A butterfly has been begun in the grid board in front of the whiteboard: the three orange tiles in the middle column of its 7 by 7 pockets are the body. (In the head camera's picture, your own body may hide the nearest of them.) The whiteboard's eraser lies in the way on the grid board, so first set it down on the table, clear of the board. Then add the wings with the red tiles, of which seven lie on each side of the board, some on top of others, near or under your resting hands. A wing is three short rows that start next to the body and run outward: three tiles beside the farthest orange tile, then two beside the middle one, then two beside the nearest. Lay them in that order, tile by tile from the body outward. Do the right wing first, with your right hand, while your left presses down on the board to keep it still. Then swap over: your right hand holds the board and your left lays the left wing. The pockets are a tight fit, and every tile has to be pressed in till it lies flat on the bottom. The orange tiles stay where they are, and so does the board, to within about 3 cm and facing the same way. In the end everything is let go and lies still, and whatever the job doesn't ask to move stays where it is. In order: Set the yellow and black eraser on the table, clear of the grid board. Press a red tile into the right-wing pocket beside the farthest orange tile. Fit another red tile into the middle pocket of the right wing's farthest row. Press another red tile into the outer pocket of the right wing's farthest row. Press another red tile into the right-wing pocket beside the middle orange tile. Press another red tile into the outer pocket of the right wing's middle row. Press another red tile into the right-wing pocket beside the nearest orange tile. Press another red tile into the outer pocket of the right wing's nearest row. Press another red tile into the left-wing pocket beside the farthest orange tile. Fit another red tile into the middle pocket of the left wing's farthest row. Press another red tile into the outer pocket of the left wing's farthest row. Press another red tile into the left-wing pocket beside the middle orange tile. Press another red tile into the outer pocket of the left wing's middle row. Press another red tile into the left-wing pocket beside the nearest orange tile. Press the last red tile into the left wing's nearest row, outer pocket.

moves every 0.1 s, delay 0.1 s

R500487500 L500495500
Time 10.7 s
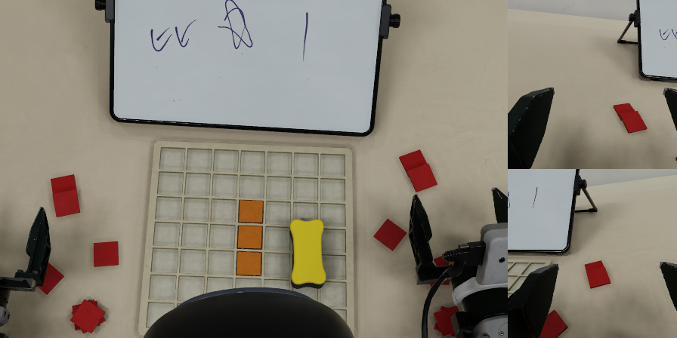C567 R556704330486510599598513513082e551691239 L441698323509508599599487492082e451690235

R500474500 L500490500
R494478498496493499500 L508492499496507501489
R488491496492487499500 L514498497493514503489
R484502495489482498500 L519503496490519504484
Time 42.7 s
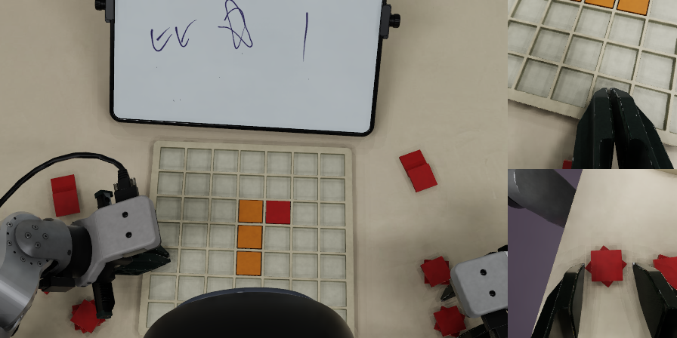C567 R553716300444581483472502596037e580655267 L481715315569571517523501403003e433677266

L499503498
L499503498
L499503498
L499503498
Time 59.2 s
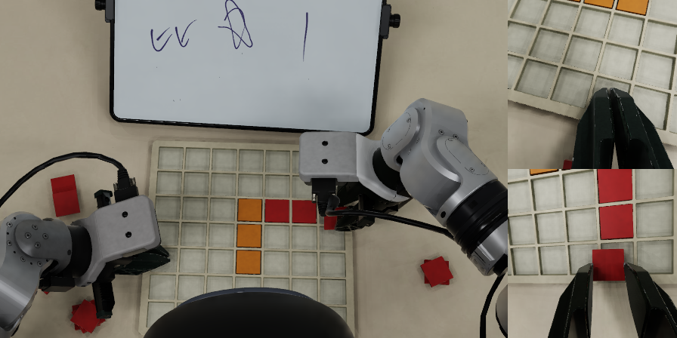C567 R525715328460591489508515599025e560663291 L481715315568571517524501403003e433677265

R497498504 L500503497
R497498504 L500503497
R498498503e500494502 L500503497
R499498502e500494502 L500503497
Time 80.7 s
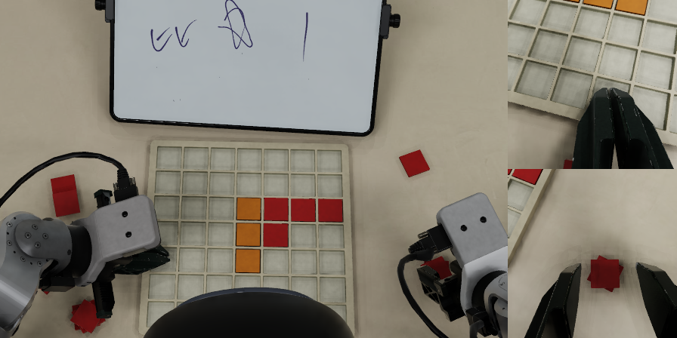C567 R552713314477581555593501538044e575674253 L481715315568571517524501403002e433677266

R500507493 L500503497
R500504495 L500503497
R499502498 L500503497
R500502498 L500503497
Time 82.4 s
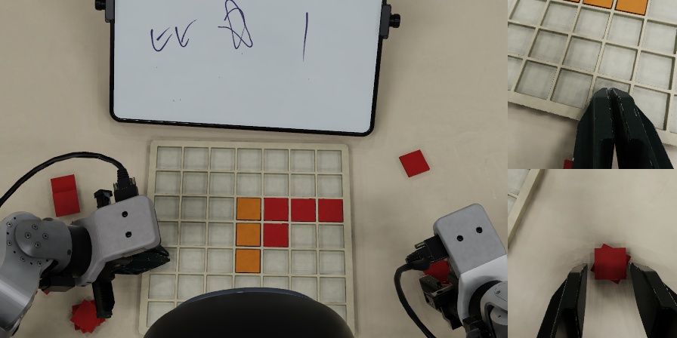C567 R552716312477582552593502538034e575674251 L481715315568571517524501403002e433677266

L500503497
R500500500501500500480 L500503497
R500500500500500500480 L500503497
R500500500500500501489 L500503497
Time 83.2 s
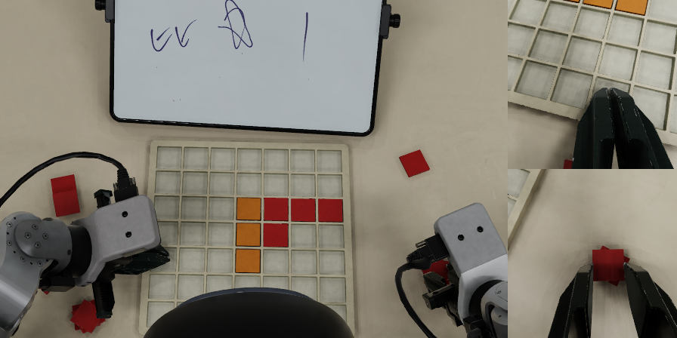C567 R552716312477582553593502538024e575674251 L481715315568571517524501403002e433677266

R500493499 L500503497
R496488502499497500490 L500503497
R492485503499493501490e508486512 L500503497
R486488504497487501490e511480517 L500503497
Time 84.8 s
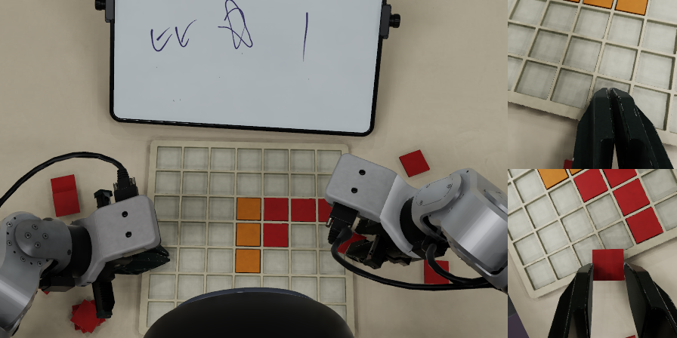C567 R526711319455589506534511593025e570660283 L481715315568571517524501403002e433677266

R484505506497481496490 L500503497
R490504505498487497490 L500503497
R492503505499489497490 L500503497
R492502506500490498490 L500503497
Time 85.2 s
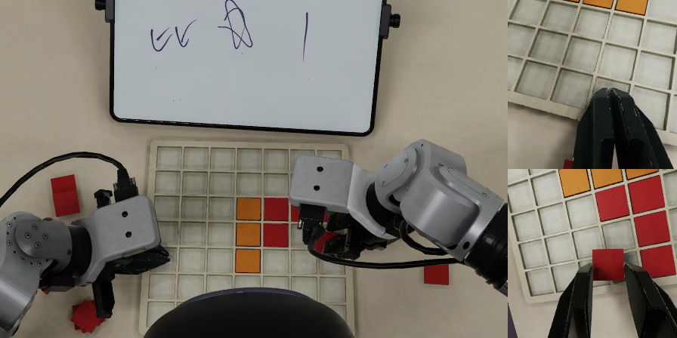C567 R521713320459591495518513598025e565660288 L481715315568571517524501403002e433677266

R491501507500490498490 L500503497
R492501507500492498490 L500503497
R493500506501493499490 L500503497
R495501506501496499490 L500503497
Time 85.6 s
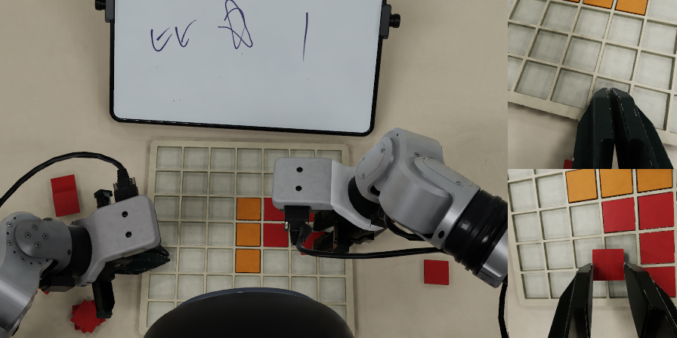C567 R518714320461592490508515599024e562660291 L481715315568571517524501403002e433677266

R495502507 L500503497
R496501507 L500503497
R498500507 L500503497
R499499505 L500503497
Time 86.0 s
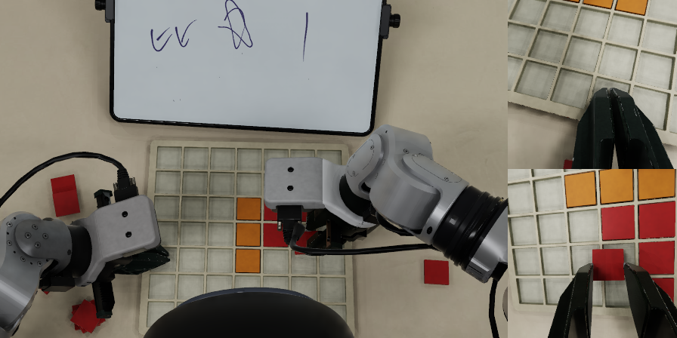C567 R517715321461591489507515599025e560660292 L481715315568571517524501403002e433677266

R499499504 L500503497
R499499504 L500503497
R499499504 L500503497
R500499503 L500503497
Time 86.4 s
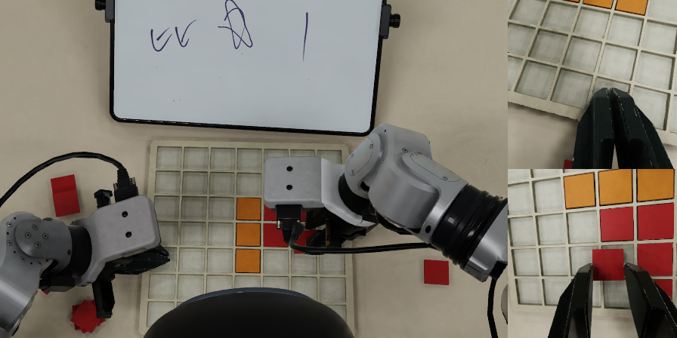C567 R517715321461592489507515599025e560660292 L481715315568571517524501403002e433677266

R500499502 L500503497
R500499502 L500503497
L500503497
L500503497
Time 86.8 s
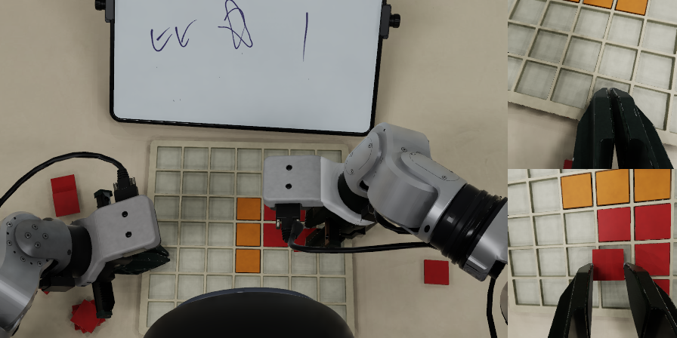C567 R517715322462592490507514599025e560660292 L481715315568571517524501403002e433677266

L500503497
L500503497
R499499502 L500503497
R499500503 L500503497
R499500504 L500503497
R498500503 L500503497
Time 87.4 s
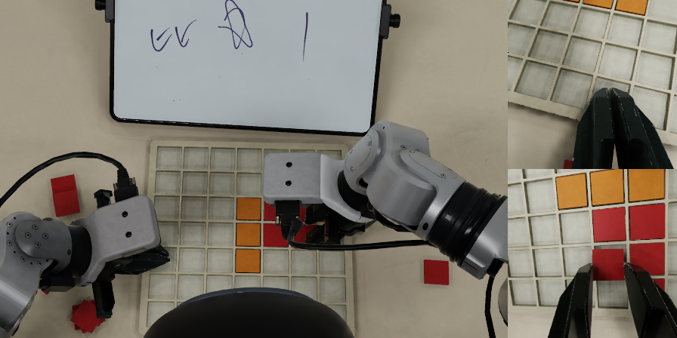C567 R517715323462592491508513599025e559660292 L481715315568571517524501403002e433677266

R498500502 L500503497
R498500503 L500503497
R497500502 L500503497
R497500502 L500503497
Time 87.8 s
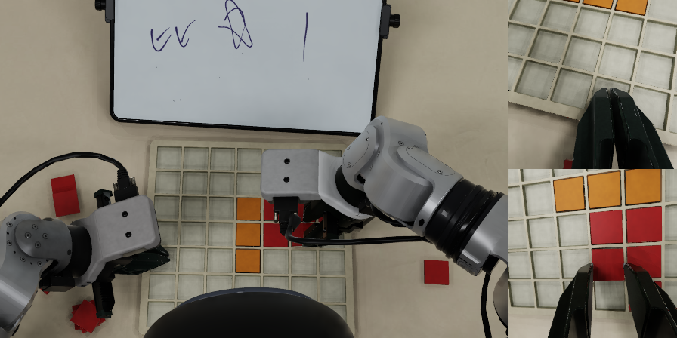C567 R517715323461592489507515599025e559660293 L481715315568571517524501403002e433677266

R498500502 L500503497
L500503497
R499499502 L500503497
R499500501 L500503497
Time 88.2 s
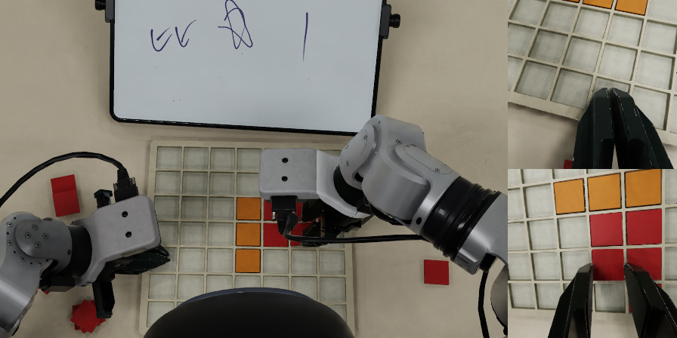C567 R516715323462592489507515599025e558660293 L481715315568571517524501403002e433677266

R499500501 L500503497
L500503497
L500503497
L500503497
R499500501501499501514 L500503497
R499500501501499501510 L500503497
R499500499500499501505 L500503497
R500500497 L500503497
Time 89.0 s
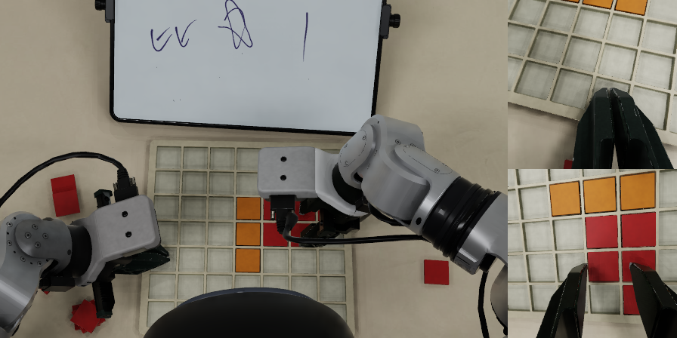C567 R516715324461592491506512599034e558660293 L481715315568571518524501403002e433677266

R500500498 L500503497
L500503497
R500495499 L500503497
R500491499 L500503497
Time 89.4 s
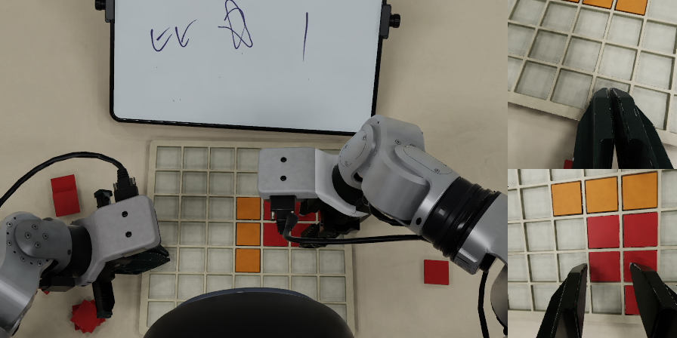C567 R516714324461592490507513599034e558660293 L481715315568571518524501403002e433677266

R500492499 L500503497
R499494500 L500503497
R499497500 L500503497
R499497501 L500503497
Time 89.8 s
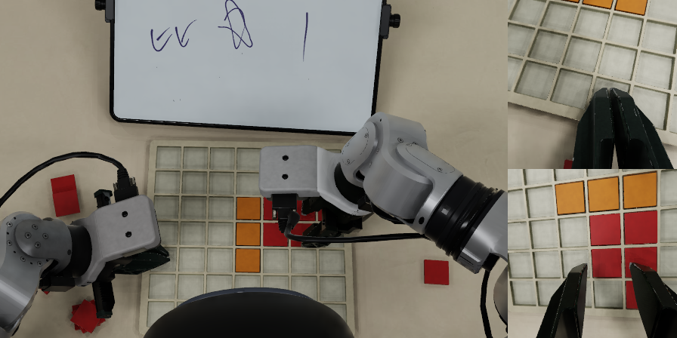C567 R516713324461592490507513599034e559659293 L481715315568571518524501403002e433677266

R499497501 L500503497
R499497501 L500503497
R499498501 L500503497
L500503497
L500503497
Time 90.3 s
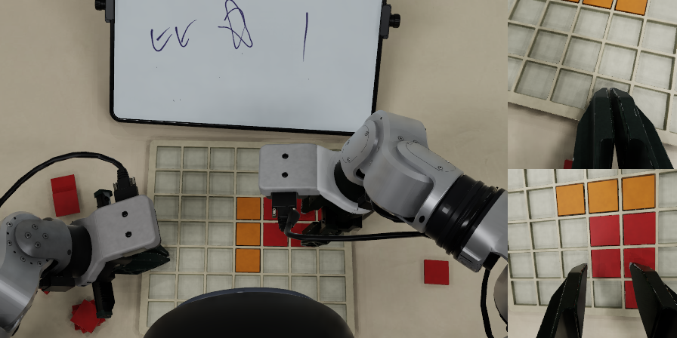C567 R516713324461592490507513599034e559659293 L481715315568571518524501403002e433677266

L500503497
L500503497
R498505499500500500475 L500503497
R496510497500500500475 L500503497
R497511497500500499488 L500503497
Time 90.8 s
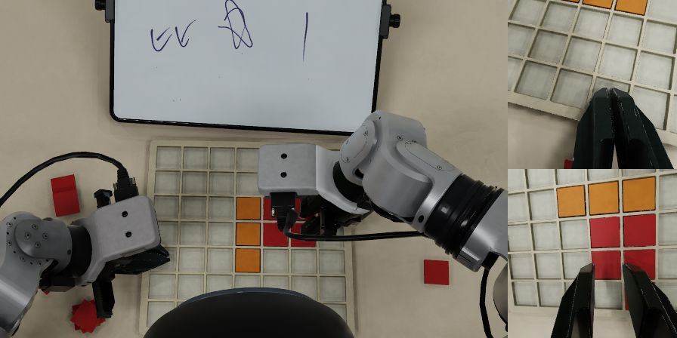C567 R515713323461591490506513599010e558660293 L481715315568571518524501403002e433677266

R499510498 L499503497
R501508499 L500503497
R502508499 L500503497
R502507499 L499503497
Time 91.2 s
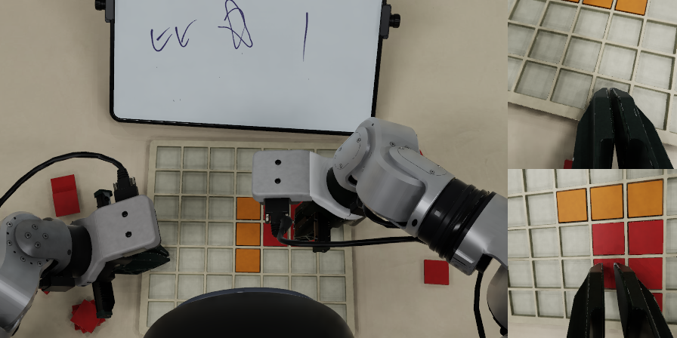C567 R514715323460591490506514599009e558661293 L481715315568571518524501403002e433677266

R502506499 L500503497
R502499499 L500503497
R502493499 L500503497
R510490496501500500500 L500503497
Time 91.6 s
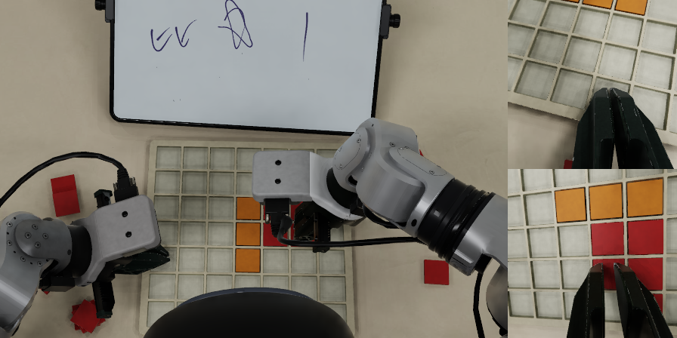C567 R515715323461592490507513599009e559660292 L481715315568571518524501403002e433677266

R517489493502501502500 L500503497
R526492490503501505514 L500503497
R530495487504500507514 L500503497
R527497489504499507508 L500503497
